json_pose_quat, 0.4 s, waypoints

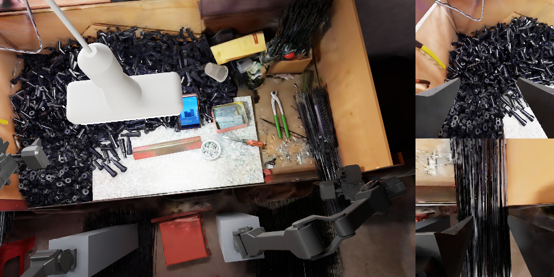R 157 -685 48, 32 -13 -94, 0 -99 14, 51. L 353 298 287, 77 -3 -63, -2 -100 2, 86. Camera 133 -200 1006, 24 -3 -97, -11 -99 0
{"right": {"position": [0.157, -0.685, 0.048], "rotation": [0.070, 0.984, 0.010, 0.164], "gripper": 0.051}, "left": {"position": [0.353, 0.298, 0.287], "rotation": [0.013, 0.903, -0.007, 0.428], "gripper": 0.086}}

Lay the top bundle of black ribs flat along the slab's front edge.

{"right": {"position": [0.157, -0.685, 0.041], "gripper": 0.053}}
